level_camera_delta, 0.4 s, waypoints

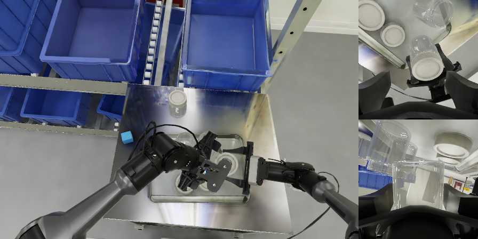R 158 704 215, -89 37 26, -15 29 -94, 74. L 87 601 183, 51 85 14, 49 -42 76, 85. Camera 819, 1 88 48, 100 -1 0

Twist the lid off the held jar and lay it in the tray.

R466498497502489497483 L502510495494502502501
